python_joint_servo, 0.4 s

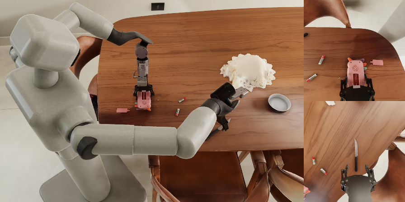R joints 85 39 -104 -56 133 57 -35, 564 -313 87, 18 0 -98, -3 -100 0, 69. L joints -89 21 124 -69 -38 -6 -56, 409 48 38, -24 -33 -91, -81 59 0, 67. Camera -85 -644 1162, 37 46 -81, 78 -62 0
right.servo_j([1.491, 0.681, -1.822, -0.985, 2.315, 0.999, -0.604])
right.gripper.move(0.069)
left.servo_j([-1.555, 0.362, 2.173, -1.213, -0.663, -0.101, -0.983])
left.gripper.move(0.067)

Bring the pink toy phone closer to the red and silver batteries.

right.gripper.move(0.070)
left.servo_j([-1.532, 0.314, 2.178, -1.151, -0.646, -0.160, -1.009])
left.gripper.move(0.056)
